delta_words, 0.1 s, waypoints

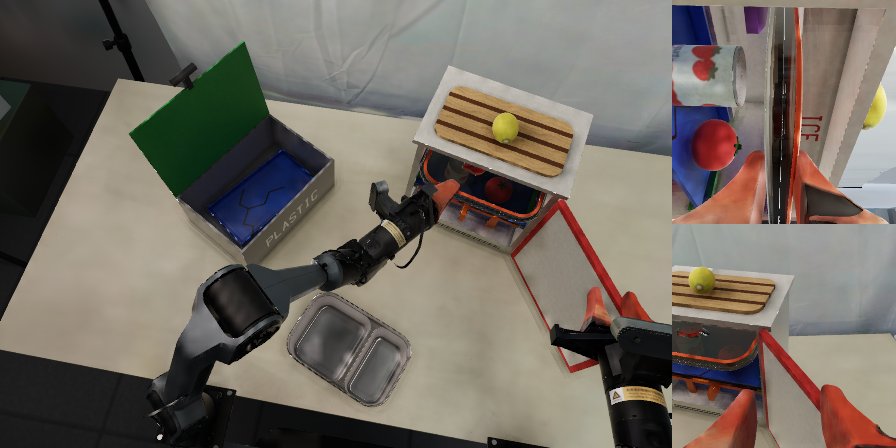R 362 615 179, 19 30 93, 98 -2 -20, 36. L 202 753 422, 77 0 64, 0 -100 0, 14. Camera 970, 0 90 43, 100 0 0

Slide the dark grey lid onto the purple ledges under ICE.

R right 0 tipleft 1 open 1 L right 12 up 1 away 24 tipaway 0 close 14
